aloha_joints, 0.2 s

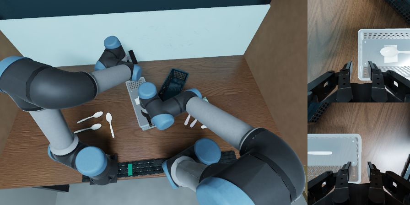R joints -156 -110 141 -122 -90 100, 211 -10 130, 0 0 -100, -97 -24 0, 32. L joints -207 -77 114 -135 -98 48, 527 91 131, 5 -19 -98, -97 -24 0, 32. Camera -194 -14 992, 52 -3 -86, -8 -100 -2
[-3.616, -1.336, 1.990, -2.358, -1.715, 0.842, 0.38, -2.721, -1.912, 2.467, -2.124, -1.574, 1.748, 0.37]

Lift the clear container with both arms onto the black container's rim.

[-3.619, -1.299, 2.016, -2.421, -1.715, 0.838, 0.38, -2.728, -1.865, 2.507, -2.211, -1.574, 1.740, 0.37]
